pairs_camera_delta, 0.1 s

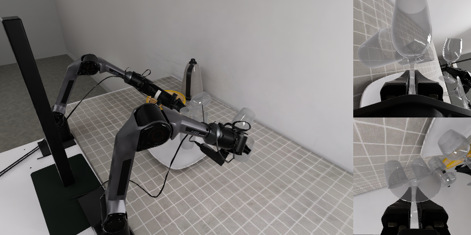R 197 79 863, 17 5 98, -79 -59 17, 8. L 40 -29 1059, 84 53 -9, 14 -38 -91, 8. Camera 684, 1 -84 -54

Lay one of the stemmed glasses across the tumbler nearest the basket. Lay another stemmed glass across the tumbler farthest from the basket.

R: position x=+4 y=-1 z=+11 rotation rx=+4.0 ry=-3.3 rz=+6.1 grip=-6 | L: position x=+6 y=-1 z=+1 rotation rx=+3.8 ry=+2.8 rz=+0.1 grip=-6
